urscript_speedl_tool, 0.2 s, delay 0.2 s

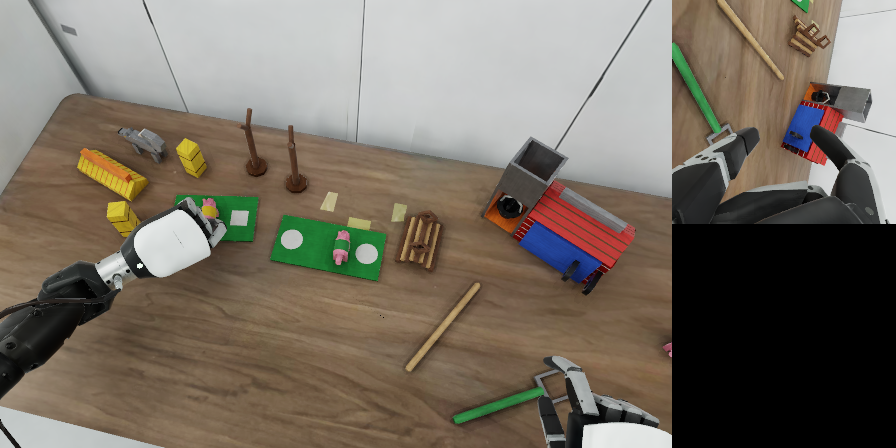R 248 592 107, -3 65 76, 0 -76 65, 43, tips -10 123 180, -8 188 174, -12 129 110, -34 125 105, -51 127 109. L -223 726 399, 6 70 71, 99 -13 5, 9, tips 50 142 167, 46 172 161, 41 132 105, 62 129 97, 78 128 96. Camera 764, 0 88 48, 100 0 0

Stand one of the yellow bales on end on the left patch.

speedl(in_tool([0.000, 0.000, 0.000, 0.00, 0.00, 0.00]), a=5) # right
rq_move(129) # right
set_thumb([0.000, 0.000, 0.000]) # right
set_index([0.000, 0.000, 0.000]) # right
set_middle([0.000, 0.000, 0.000]) # right
set_ring([0.000, 0.000, 0.000]) # right
set_little([0.000, 0.000, 0.000]) # right
speedl(in_tool([-0.006, 0.005, -0.003, -0.01, 0.00, 0.00]), a=5) # left
rq_move(163) # left
set_thumb([0.000, 0.000, 0.000]) # left
set_index([0.000, 0.000, 0.000]) # left
set_middle([0.000, 0.000, 0.000]) # left
set_ring([0.000, 0.000, 0.000]) # left
set_little([0.000, 0.000, 0.000]) # left
